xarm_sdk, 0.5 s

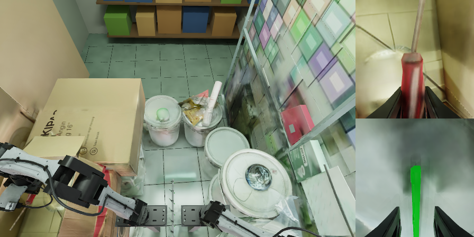R -238 -458 36, 8 9 -99, -76 64 0, 38. L 67 517 290, -24 19 -95, 13 98 16, 24. Camera -94 1 1041, 54 -2 -84, -1 -100 2
right.set_servo_cartesian([-238.4, -457.9, 36.3, -179.8, 6.8, -130.1])
right.set_gripper_position(325)
left.set_servo_cartesian([67.0, 516.5, 290.4, 170.3, -14.8, 175.2])
left.set_gripper_position(208)

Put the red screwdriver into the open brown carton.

right.set_servo_cartesian([-239.8, -459.8, 40.8, -180.0, 6.1, -129.9])
right.set_gripper_position(327)
left.set_servo_cartesian([46.2, 523.5, 235.2, 168.6, -16.4, 178.4])
left.set_gripper_position(120)
